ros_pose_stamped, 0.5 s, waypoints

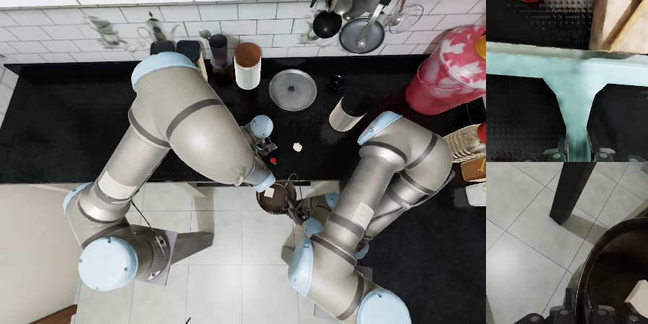R 240 -151 -134, -16 53 -83, 74 62 26, 12. L 518 58 25, 16 15 -98, -70 72 0, 19. Camera 137 -3 1021, 27 8 -96, 17 -98 -3
right_pose: {position: {x: 0.2402, y: -0.1508, z: -0.1337}, orientation: {x: -0.371, y: -0.883, z: -0.224, w: 0.182}}
right_gripper: {position: 0.0123}
left_pose: {position: {x: 0.5183, y: 0.0584, z: 0.0254}, orientation: {x: -0.374, y: 0.921, z: 0.041, w: 0.103}}
left_gripper: {position: 0.0195}

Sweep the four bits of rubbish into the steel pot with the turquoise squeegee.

right_pose: {position: {x: 0.2402, y: -0.1507, z: -0.1338}, orientation: {x: -0.371, y: -0.883, z: -0.224, w: 0.182}}
right_gripper: {position: 0.0002}
left_pose: {position: {x: 0.4944, y: 0.0364, z: 0.0275}, orientation: {x: -0.375, y: 0.920, z: 0.039, w: 0.103}}
left_gripper: {position: 0.0000}
